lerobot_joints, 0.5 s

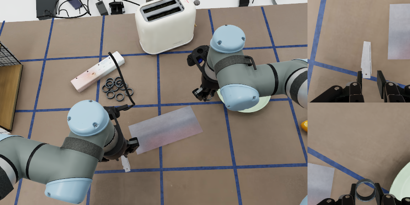R joints 97 -69 107 -131 -91 -24, 553 -178 57, 2 -1 -100, 50 -87 2, 32. L joints -108 -91 -130 -49 90 -34, 348 121 80, 0 0 -100, 29 -96 0, 26. Camera 181 -21 813, 42 4 -90, -3 -100 -6
{"right_j1.pos": 96.5, "right_j2.pos": -69.1, "right_j3.pos": 107.2, "right_j4.pos": -131.0, "right_j5.pos": -91.2, "right_j6.pos": -24.0, "right_grip.pos": 36, "left_j1.pos": -108.0, "left_j2.pos": -90.9, "left_j3.pos": -129.9, "left_j4.pos": -49.0, "left_j5.pos": 89.9, "left_j6.pos": -34.3, "left_grip.pos": 29}

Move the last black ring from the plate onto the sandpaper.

{"right_j1.pos": 111.4, "right_j2.pos": -69.0, "right_j3.pos": 111.0, "right_j4.pos": -133.7, "right_j5.pos": -91.1, "right_j6.pos": 1.4, "right_grip.pos": 0, "left_j1.pos": -108.0, "left_j2.pos": -90.9, "left_j3.pos": -129.9, "left_j4.pos": -49.0, "left_j5.pos": 89.9, "left_j6.pos": -34.3, "left_grip.pos": 30}
